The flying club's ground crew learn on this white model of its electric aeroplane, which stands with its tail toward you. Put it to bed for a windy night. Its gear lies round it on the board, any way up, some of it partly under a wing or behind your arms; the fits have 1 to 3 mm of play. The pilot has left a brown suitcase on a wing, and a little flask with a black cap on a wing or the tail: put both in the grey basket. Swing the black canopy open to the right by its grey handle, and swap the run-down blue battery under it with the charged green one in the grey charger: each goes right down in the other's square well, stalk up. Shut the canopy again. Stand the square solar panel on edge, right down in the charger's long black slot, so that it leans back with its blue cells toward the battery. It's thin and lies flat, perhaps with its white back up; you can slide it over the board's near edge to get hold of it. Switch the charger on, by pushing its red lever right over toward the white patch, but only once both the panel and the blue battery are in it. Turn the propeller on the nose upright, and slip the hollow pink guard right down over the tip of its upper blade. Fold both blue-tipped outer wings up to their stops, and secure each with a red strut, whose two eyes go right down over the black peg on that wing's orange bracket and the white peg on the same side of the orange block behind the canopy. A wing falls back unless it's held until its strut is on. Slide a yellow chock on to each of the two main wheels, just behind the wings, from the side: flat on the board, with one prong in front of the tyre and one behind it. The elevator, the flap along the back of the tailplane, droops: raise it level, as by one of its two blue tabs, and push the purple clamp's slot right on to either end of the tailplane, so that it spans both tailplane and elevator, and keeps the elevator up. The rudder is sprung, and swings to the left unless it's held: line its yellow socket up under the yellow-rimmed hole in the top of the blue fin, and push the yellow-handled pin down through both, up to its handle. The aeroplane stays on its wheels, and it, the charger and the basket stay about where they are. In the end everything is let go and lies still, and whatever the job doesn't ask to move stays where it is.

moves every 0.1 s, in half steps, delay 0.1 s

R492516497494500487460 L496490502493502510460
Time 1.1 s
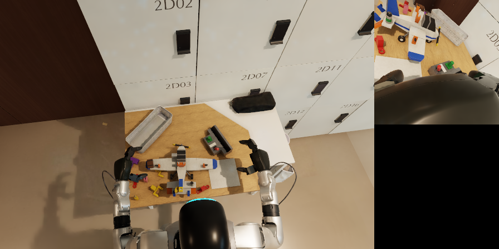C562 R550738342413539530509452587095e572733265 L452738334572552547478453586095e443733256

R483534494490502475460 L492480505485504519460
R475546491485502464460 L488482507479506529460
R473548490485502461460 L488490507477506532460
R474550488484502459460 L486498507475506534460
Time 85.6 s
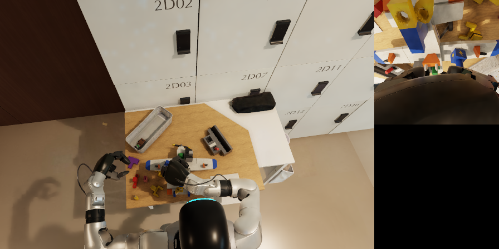C562 R486741326504588548400499510034e551721302 L439730325577564506491501600024e428710257

R495498497
R497498498
hold
hold
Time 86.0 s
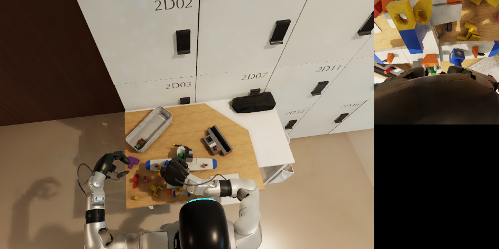C562 R485741326503588548400499509034e550721303 L439730325577564506491501600024e428710257

R480500513
R462502525
R452508538
R457512541
R466512538
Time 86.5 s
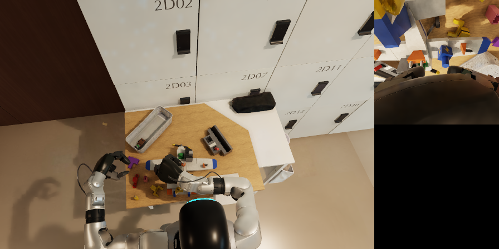C562 R478741329502587549400498507034e544720304 L439730325577564506491501600024e428710257

R481520529
R496526521
R499528516
R501526510
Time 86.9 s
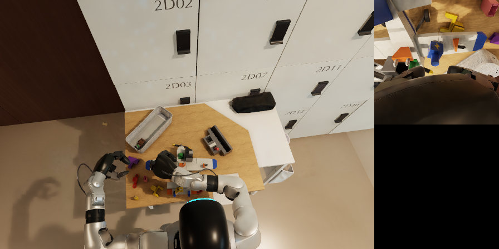C562 R474743334502587549400498508034e539720304 L439730325577564506491501600024e428710257

R502524508
R503522507
R503522507
R502522504
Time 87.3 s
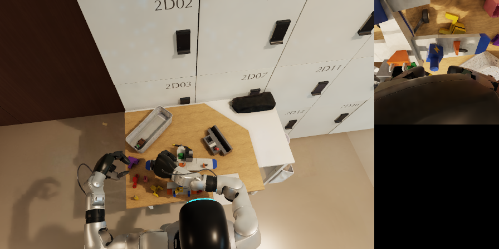C562 R474746335502587549400498508034e539721303 L439730325577564506491501600024e428710257

R502520504
R503514502
R503508502
R502506501
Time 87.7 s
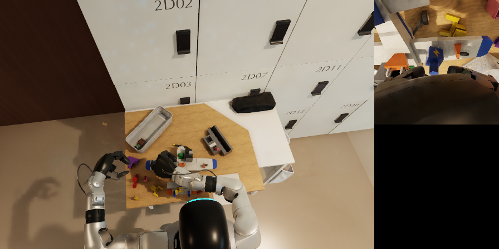C562 R474748335503587549400498508034e538722303 L439730325577564506491501600024e428710257

R503506502
R504506501500504500464
R503504499500502500464
R502502501500502500476
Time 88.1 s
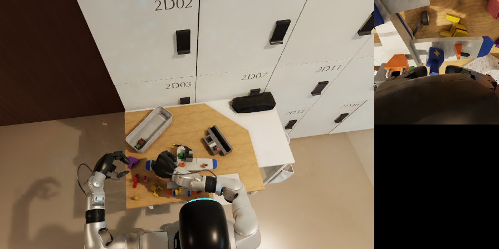C562 R474749335503587548400498509019e538722303 L439730325577564506491501600024e428710257

R500500500500500500492
R500500500500500500492
R500500500500500500492
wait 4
R500480500
R500460500
R503442502501500503492
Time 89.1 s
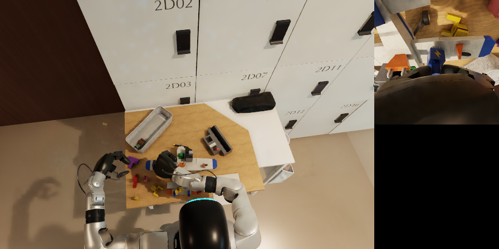C562 R475748335504587549400499510012e539721303 L439730325577564506491501600024e428710257

R510438507502502504492
R530432517506506509492
R543426526512510515492
R556432534514514519492
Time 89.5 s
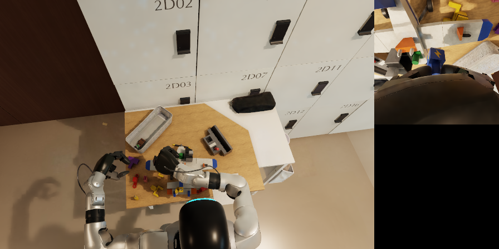C562 R478738337503586550401496512012e542718305 L439730325577564506491501600024e428710257

R556438534516514523492
R560446536516514523492
R539460525514508516492
R543474530514510516492
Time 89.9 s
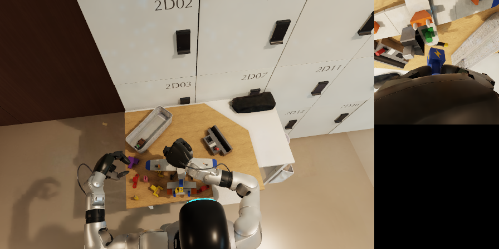C562 R488730343499582557403485519012e551717304 L439730325577564506491501600024e428710257

R554484535516512520492
R572486544519516522492
R570488546521516523492
R570492546522516524492
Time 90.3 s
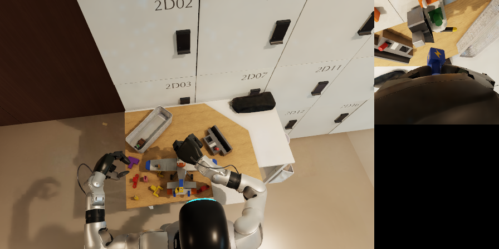C562 R497729349495577563407474524012e558719301 L439730325577564506491501600024e428710257

R572496547521518523492
R567504544520518520492
R555510536518514516492
R547512531514512511492
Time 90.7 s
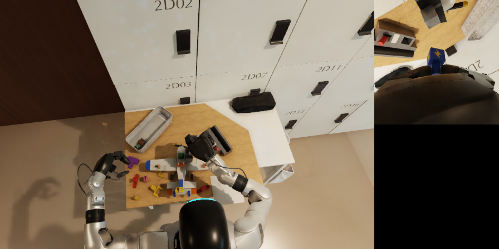C562 R508731356491570571413459529012e562722297 L439730325577564506491501600024e428710257

R537510524511508509492
R530508520509508508492
R523508515507506507492
R520506513506506506492
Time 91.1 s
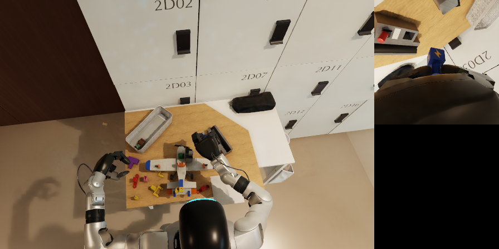C562 R514733359491565576417453530012e563724294 L439730325577564506491501600024e428710257

R518506512504504505492
R518508509504504505492
R518508509504504505492
R518508509504504505492
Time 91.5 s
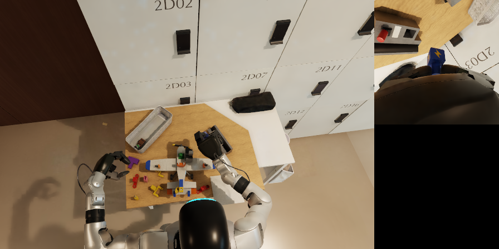C562 R516735361491563577419450531012e563725294 L439730325577564506491501600024e428710257

R513504509
R508502505
R505500503
R503498502
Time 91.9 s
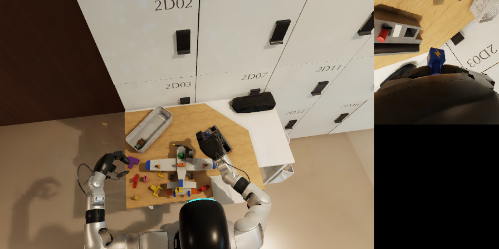C562 R518736362491562578420449531012e562726293 L439730325577564506491501600024e428710257

R504498501
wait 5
R503510507488508492492
R505524515477514488492
R504534519470516480492
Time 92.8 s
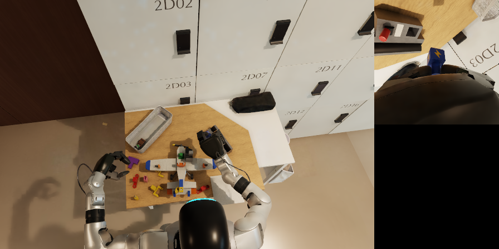C562 R519736363494564576420451535012e562726294 L439730325577564506491501600024e428710257

R501540520468516479492
R504540519466516478492
R504540519465518480492
R507540519466518478492
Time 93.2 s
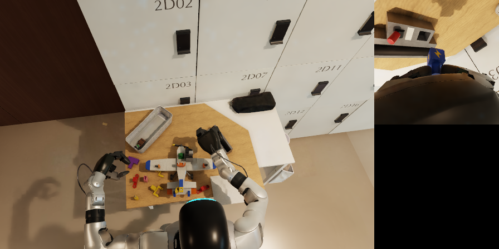C562 R519742366509577563420468551012e558723298 L439730325577564506491501600024e428710257

R505540518466518478492
R507540519468516479492
R506536516473514483492
R507532512478510486492
